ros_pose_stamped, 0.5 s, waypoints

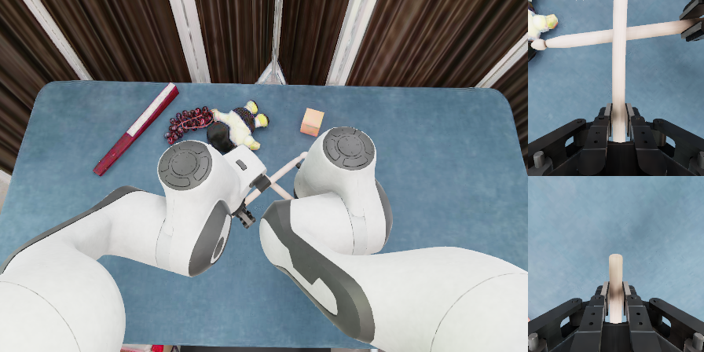R 461 -81 146, 5 7 -100, -78 62 0, 14. L 448 58 158, 14 -14 -98, -71 -70 0, 14. Camera 233 1 880, 37 1 -93, 6 -100 2
right_pose: {position: {x: 0.4607, y: -0.0812, z: 0.1464}, orientation: {x: -0.435, y: 0.899, z: 0.021, w: 0.038}}
right_gripper: {position: 0.0141}
left_pose: {position: {x: 0.4477, y: 0.0583, z: 0.1583}, orientation: {x: 0.919, y: -0.382, z: 0.091, w: 0.037}}
left_gripper: {position: 0.0143}

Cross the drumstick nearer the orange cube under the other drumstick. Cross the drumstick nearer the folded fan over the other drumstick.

right_pose: {position: {x: 0.4593, y: -0.0846, z: 0.1502}, orientation: {x: -0.435, y: 0.899, z: 0.019, w: 0.040}}
right_gripper: {position: 0.0000}
left_pose: {position: {x: 0.4502, y: 0.0541, z: 0.1521}, orientation: {x: 0.921, y: -0.377, z: 0.089, w: 0.037}}
left_gripper: {position: 0.0004}
